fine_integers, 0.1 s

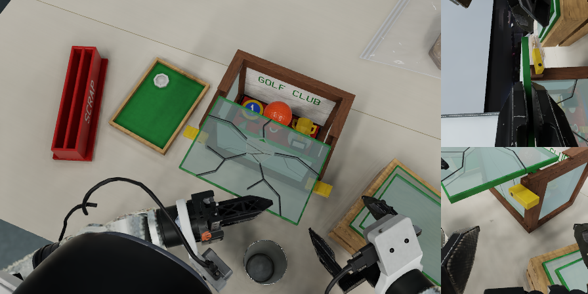R 278 -123 112, 49 76 -42, 84 -54 0, 83. L 242 -23 131, 66 -75 -3, -2 2 -100, 6. Camera 99 -34 681, 32 17 -93, 46 -89 0
27813,-12267,11169,-20024,-10969,-12818,8340,24204,-2263,13149,-6855,18341,-17818,578

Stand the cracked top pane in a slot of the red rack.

27836,-12289,11143,-20020,-10958,-12811,8340,25909,119,15453,-6857,18402,-18135,0
